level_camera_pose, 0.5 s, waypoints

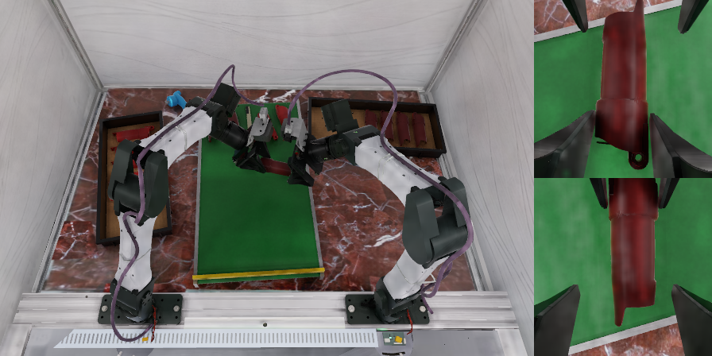R 81 819 518, -75 64 16, 22 2 97, 73. L 6 827 542, 84 49 -22, -24 -1 -97, 41. Camera 952, 1 86 51, 100 -1 0
R520705380425564516522502597073 L502707386584549478476499403041

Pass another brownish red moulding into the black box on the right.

R520707381426565517524501597073 L502706386585547478475500403016
